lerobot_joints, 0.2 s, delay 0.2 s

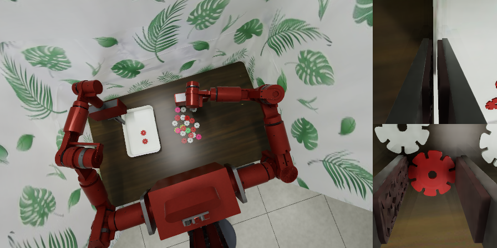R joints 16 93 -7 -70 -73 -89 80, 422 -131 12, 0 -1 -100, 15 99 0, 31. L joints -42 102 -106 53 -9 95 -13, 433 260 36, -35 -13 -93, -8 -98 16, 2. Camera 201 -28 926, 13 -5 -99, -30 -95 1
{"right_j1.pos": 15.7, "right_j2.pos": 93.0, "right_j3.pos": -6.6, "right_j4.pos": -69.8, "right_j5.pos": -73.1, "right_j6.pos": -88.7, "right_j7.pos": 80.2, "right_grip.pos": 32, "left_j1.pos": -41.8, "left_j2.pos": 101.8, "left_j3.pos": -106.2, "left_j4.pos": 53.2, "left_j5.pos": -9.4, "left_j6.pos": 94.8, "left_j7.pos": -13.1, "left_grip.pos": 3}

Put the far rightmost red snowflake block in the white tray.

{"right_j1.pos": 18.0, "right_j2.pos": 91.4, "right_j3.pos": -4.0, "right_j4.pos": -70.8, "right_j5.pos": -71.4, "right_j6.pos": -88.9, "right_j7.pos": 78.5, "right_grip.pos": 26, "left_j1.pos": -41.8, "left_j2.pos": 101.8, "left_j3.pos": -106.2, "left_j4.pos": 53.2, "left_j5.pos": -9.4, "left_j6.pos": 94.8, "left_j7.pos": -13.1, "left_grip.pos": 0}
